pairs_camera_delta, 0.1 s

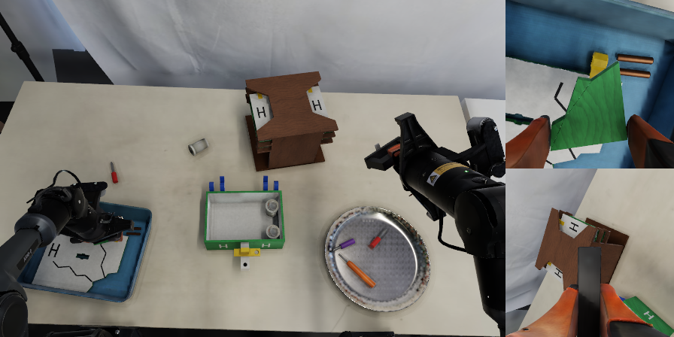R 236 -22 559, -5 -31 95, 42 85 30, 14. L -343 157 815, -2 45 89, 100 -6 5, 52. Camera 878, 2 -46 -89

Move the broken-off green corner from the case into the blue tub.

R: position x=+0 y=+0 z=+0 grip=-14 | L: position x=+0 y=+10 z=+14 rotation rx=-0.9 ry=+0.2 rz=-0.1 grip=-41
